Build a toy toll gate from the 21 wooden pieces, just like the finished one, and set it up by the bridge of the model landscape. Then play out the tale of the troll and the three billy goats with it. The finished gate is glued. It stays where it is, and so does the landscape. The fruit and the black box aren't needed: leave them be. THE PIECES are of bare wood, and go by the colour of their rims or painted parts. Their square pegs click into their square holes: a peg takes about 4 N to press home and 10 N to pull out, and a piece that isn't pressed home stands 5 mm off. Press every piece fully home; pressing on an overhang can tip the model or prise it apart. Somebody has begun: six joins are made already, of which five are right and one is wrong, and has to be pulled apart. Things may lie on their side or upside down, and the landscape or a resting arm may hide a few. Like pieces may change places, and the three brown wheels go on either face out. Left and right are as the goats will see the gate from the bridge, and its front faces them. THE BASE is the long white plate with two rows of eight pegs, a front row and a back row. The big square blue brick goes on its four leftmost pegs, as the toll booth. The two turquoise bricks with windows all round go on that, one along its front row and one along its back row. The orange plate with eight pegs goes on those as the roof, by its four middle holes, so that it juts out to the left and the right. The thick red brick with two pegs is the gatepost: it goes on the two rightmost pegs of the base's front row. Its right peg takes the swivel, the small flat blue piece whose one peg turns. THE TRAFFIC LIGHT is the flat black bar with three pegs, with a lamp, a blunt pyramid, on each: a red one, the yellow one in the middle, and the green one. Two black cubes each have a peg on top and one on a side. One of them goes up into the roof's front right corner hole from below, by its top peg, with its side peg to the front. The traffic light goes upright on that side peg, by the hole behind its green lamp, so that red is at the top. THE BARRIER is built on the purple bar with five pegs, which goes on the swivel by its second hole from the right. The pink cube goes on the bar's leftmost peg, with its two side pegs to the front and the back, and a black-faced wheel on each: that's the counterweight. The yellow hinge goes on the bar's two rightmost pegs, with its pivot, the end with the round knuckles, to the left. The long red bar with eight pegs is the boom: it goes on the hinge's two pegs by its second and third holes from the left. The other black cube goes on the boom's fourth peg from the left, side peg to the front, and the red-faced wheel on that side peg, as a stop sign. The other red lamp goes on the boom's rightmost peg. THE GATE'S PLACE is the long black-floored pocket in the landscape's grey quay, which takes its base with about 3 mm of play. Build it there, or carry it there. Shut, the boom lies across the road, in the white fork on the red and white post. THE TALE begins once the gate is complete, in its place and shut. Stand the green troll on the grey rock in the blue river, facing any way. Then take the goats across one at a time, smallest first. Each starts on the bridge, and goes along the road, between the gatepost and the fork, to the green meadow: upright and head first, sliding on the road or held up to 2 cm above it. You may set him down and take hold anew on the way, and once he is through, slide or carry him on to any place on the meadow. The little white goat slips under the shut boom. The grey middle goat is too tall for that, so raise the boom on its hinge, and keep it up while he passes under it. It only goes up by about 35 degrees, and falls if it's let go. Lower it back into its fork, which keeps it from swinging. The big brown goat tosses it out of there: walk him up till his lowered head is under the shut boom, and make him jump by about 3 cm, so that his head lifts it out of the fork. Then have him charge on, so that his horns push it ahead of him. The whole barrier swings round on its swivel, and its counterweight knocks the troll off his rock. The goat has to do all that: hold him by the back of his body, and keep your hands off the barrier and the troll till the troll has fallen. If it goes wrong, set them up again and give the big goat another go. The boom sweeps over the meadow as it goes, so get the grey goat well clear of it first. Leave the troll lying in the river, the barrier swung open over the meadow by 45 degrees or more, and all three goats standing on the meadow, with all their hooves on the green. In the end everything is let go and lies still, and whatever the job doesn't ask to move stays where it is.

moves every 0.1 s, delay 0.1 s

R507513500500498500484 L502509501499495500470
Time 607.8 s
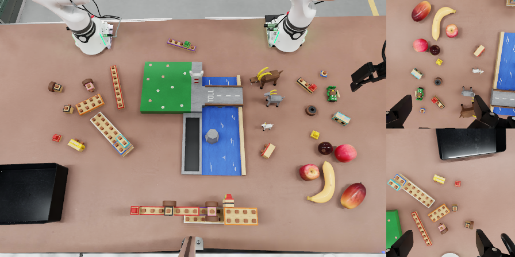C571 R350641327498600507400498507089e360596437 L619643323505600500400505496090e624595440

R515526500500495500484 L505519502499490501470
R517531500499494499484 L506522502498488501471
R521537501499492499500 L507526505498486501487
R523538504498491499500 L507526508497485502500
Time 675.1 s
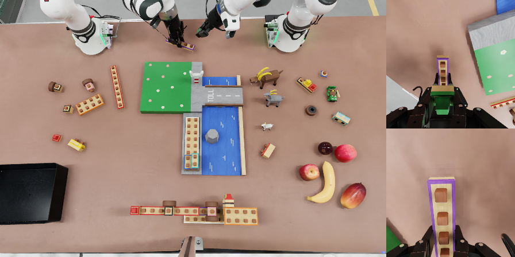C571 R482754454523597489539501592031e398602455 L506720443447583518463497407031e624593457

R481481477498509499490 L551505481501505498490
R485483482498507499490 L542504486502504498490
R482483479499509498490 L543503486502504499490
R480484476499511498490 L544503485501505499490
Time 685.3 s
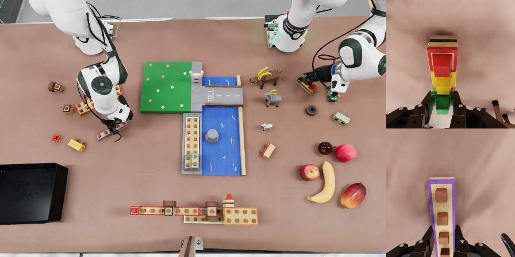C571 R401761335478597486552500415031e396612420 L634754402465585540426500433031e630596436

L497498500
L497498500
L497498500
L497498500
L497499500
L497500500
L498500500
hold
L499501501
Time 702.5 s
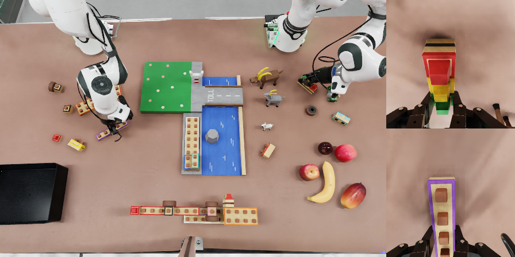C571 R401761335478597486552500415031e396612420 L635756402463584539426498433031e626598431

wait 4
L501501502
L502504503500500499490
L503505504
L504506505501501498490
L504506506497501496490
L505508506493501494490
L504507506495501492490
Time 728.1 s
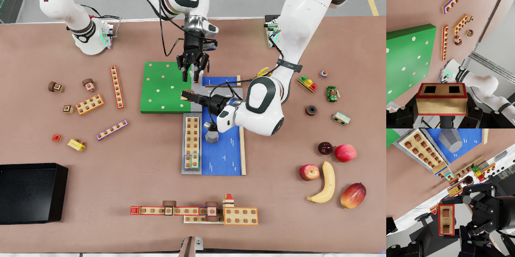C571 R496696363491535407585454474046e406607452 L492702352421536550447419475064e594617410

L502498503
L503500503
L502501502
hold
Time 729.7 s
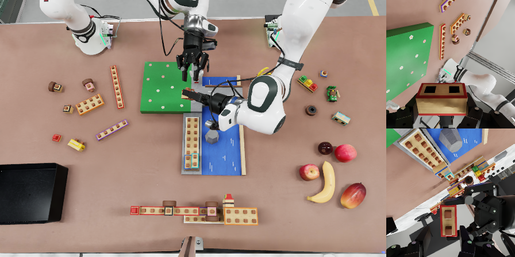C571 R496696363491536407585454474046e406607452 L493701353420535550448418474064e595616411

R501510472
R503511476
R505512478
R507510480
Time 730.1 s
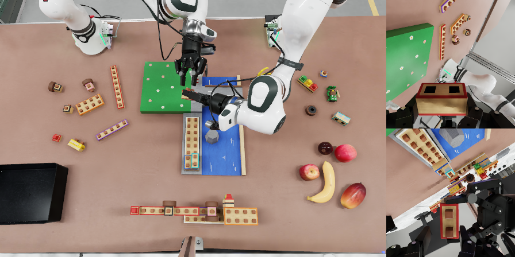C571 R494697358490535407585455474046e406607451 L493701353420535549448418474064e595616411

R508509481
R508509481
R507509482
R508508484
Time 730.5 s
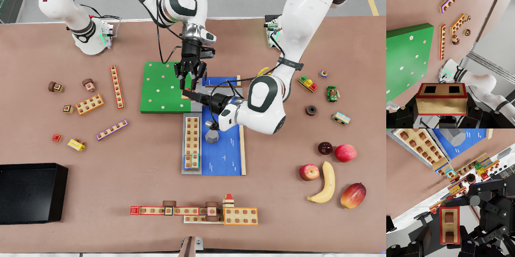C571 R494698354490535407586455474046e407608450 L493701353420535549448418474064e595616411

R508508484
R508507484
R508507485
R507507487
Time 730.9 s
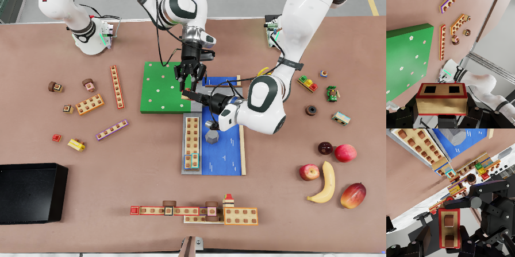C571 R494699352490535407586455474046e408608449 L493701353420535549448418475064e595616411

R508506489
R508506490
R508505491
R508505491
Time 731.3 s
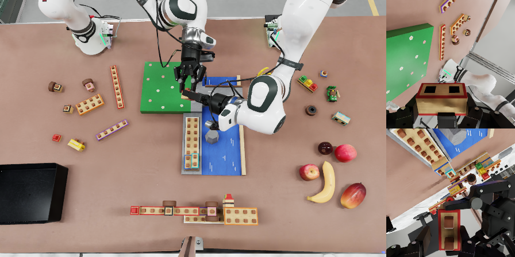C571 R494699351490535407586455474046e408609449 L492701353420535549448418475064e595616411

R507505491
R505504494
R503502497
hold
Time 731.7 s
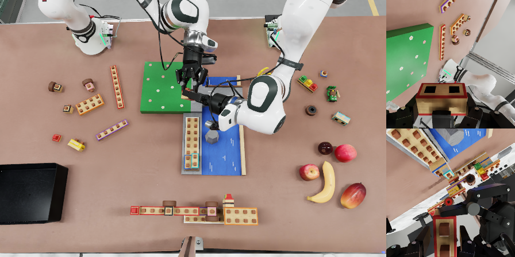C571 R495701349490534406585454474046e410610448 L492701353420535549448418475064e595616411

hold
R499498501
R498498501
R498499502
R498499502
R498499502
R498499502
R498499502
R498499502
R498499502500500500460
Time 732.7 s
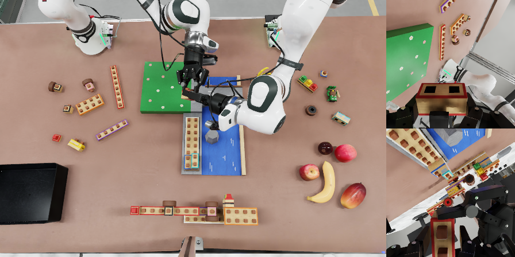C571 R496701349490534406585454474046e411611448 L492701353420535549448418475064e595616411

R498499502500500500460
R498499502500500500460
R499498501500500500468
R499498501500500500468
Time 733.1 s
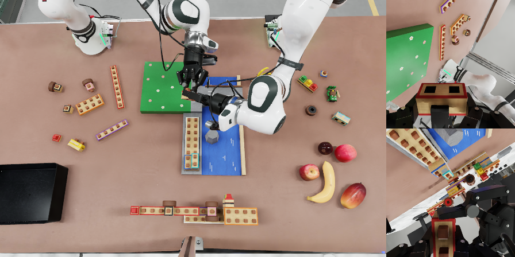C571 R496701349490534406585454474032e411611448 L493701353420535549448418475064e595616411

R499498501500500500468
R499498501
R499498501
hold
hold
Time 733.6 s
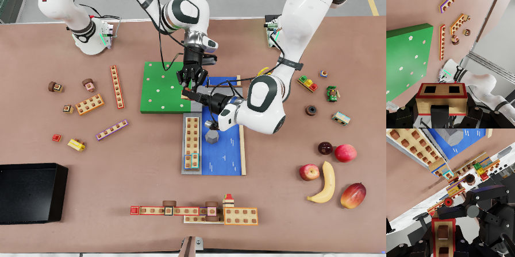C571 R496701349490534406585454474032e411611448 L492701353420535549448418475064e595616411

hold
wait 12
L501501499500500499516
L501501499500500499516
L501501499500500499516
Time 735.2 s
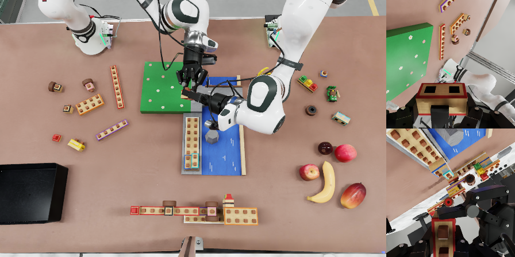C571 R496701349490534406585454474032e411611448 L492701353421535550448418475067e595616411

L501501499500500500512
R499503499 L498496501
R498504499 L498496502
R498504499 L498496502
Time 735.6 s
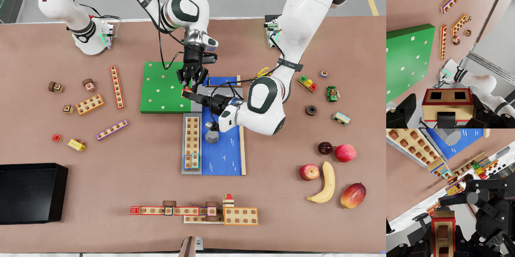C571 R496699350490534406585453474032e410610448 L493702352420535549448419474081e595617410

R498504499 L498496502
R499504499 L499496502
R499504499 L499497502
R500504499 L499497502
R501503499 L505495499
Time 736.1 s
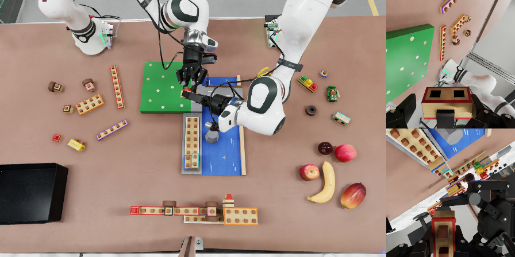C571 R495700350490534406585454474032e410610448 L492702352420535549448419474081e595617410

R502502499 L511493495
R502502499 L517491492
R502502499 L523489489
R502501499 L528489490
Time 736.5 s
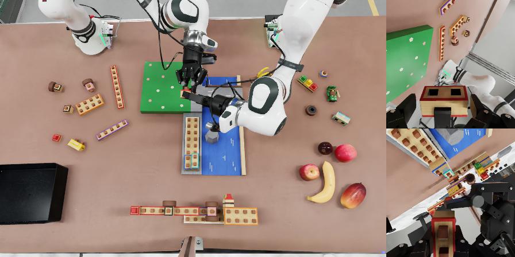C571 R495700350490534406585454474032e410610448 L493701351420535549449418474081e595617410

R502501499 L531489492500501498500
R504507495505499501490 L540489494498502496500
R505514492510498503490 L547488496497502494500
R505515491511498503490 L541489499497501494500
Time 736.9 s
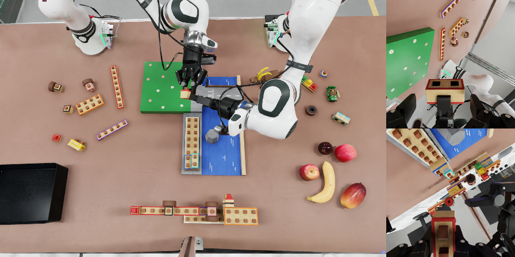C571 R495701349490535407586456475032e410611448 L502698346420536548448418475081e598615410

R505518490515498503490 L545489501497501493500
R505520492517499503490 L548491505497501492500
R507522493519498503490 L553491507497501490500
R507517496515499502490 L544492508498500492500
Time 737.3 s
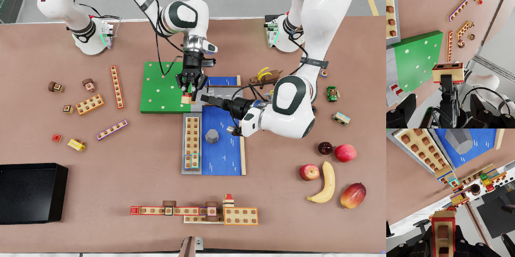C571 R495705346490544411589463472032e410611446 L512696344423543547443420479081e602612412

R508517497515498501490 L545491508497500492500
R508518498516498502490 L548492509497500492500
R509520497518497502490 L553493509496500490500
R508516497515497501490 L543494509497500492500
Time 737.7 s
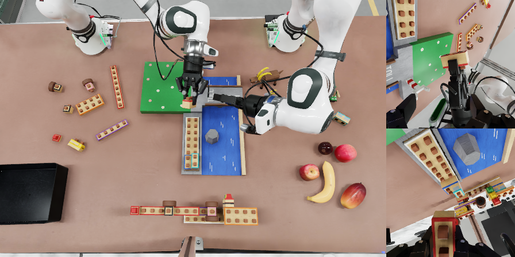C571 R496709344490555417591471470032e410611443 L524694343426550545437424482081e606608416

R509516496515497500490 L545492509497500492500
R509517497516497501490 L547493509496500491500
R509518498518496501490 L552493508495500489500
R510514498514497500490 L542494508496500492500
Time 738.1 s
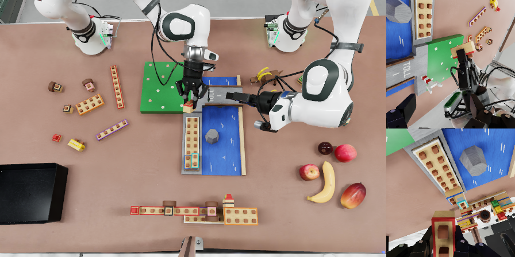C571 R496713342490565425593479470032e410612440 L535692343431558543431429486081e610605420

R510514497514496500490 L543493508496499492500
R510515498516496500490 L546494508496499491500
R511517498518495500490 L552495508495499489500
R511512498514496499490 L542495507496499491500
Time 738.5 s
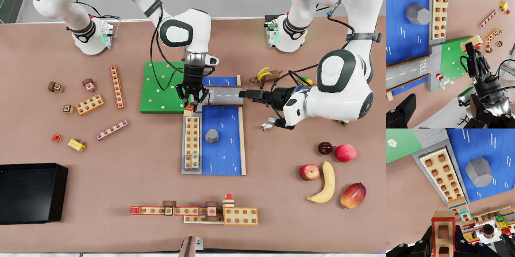C571 R496717341491574433595486471032e410613436 L547690343436565540426434489081e613602425

R512512497514496498490 L543494507495499491500
R512514498515496498490 L545494507495499491500
R512515498517495499490 L550495506494499489500
R512511498514496498490 L541495506495499492500
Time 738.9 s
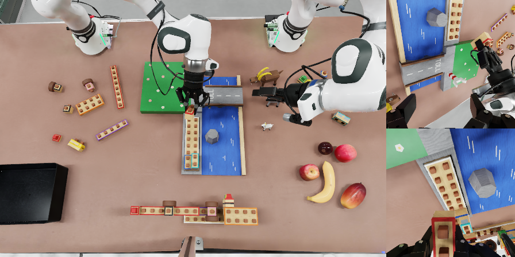C571 R497721340491582443596492474032e410615432 L559688343442572537420440493081e617599429

R512512497514496498490 L542494506495499492500
R512513498515495498490 L545495507495499491500
R513515498517494498490 L550495506495499490500
R512511498514496498490 L540496507496499493500
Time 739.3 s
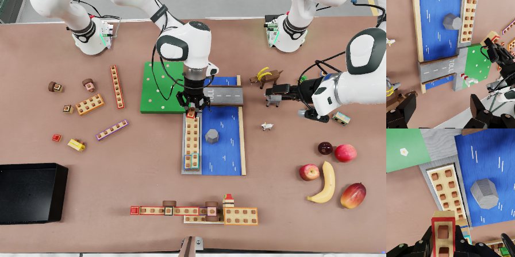C571 R497725339493588453598497478032e410617428 L571686342448579533416446496081e620597433

R511512497515496498490 L541495507496499493500
R510514499517495498490 L544495507495499492500
R511514500518495498490 L544496507495500492500
R511517499520494498490 L546494506495499493500
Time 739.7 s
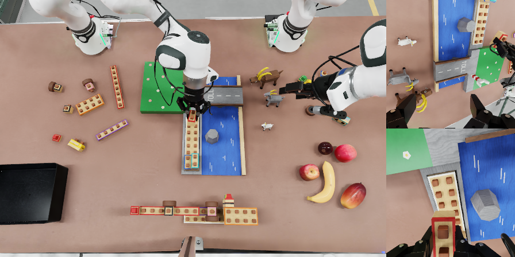C571 R498729337495594465599500484032e411621423 L582684342453583529412452497081e623596437

R512518499521493498490 L544494507496500494500
R512516500518494497490 L537496507497500495500
R513517502518494496490 L525499508498501497500
R513517505518494496490 L514501509
